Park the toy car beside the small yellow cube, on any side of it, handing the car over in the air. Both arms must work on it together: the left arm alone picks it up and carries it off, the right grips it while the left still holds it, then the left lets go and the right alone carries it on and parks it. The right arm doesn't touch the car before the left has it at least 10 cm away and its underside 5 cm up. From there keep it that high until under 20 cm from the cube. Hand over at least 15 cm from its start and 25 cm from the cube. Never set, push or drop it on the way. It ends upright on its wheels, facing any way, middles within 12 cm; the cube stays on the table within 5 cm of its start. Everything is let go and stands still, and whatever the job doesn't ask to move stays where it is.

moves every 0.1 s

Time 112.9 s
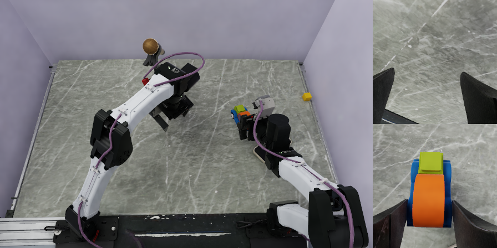C560 R558716380471537588595502530057 L491718379482597517571501570087

R526499523502506499490
R527498524502506499490
R533498529502507499490
R528499524502506499490
R528499523502506499490
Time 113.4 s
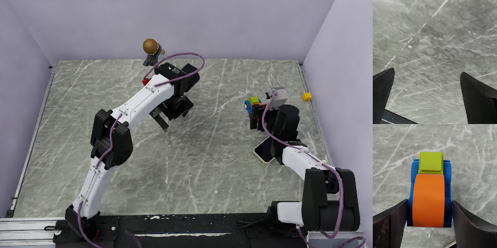C560 R570716389483537591598501518057 L491719379482597517571501570087

R528500524502506499490
R534500528501508499490
R531501523501507499490
R530501523501507499490
R532501523502508499490
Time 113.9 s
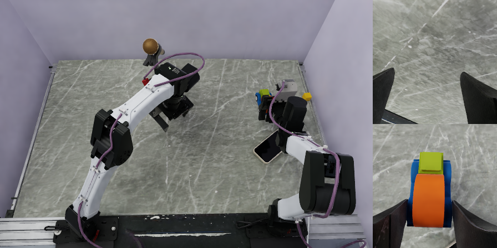C560 R580715397491537593600501509057 L491719379482597517571501570087

R538502528501510499490
R533503522501509499490
R533503522501510499490
R534504523501510499490
R540506527501512500490
